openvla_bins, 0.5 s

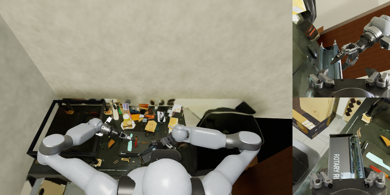R 36 393 1087, -58 60 55, -47 -80 37, 79. L -78 298 1062, 93 36 -1, 10 -30 -95, 89. Camera 1276, 0 -64 -77

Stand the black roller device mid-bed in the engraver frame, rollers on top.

119 90 105 157 92 66 155 135 126 131 124 125 133 254
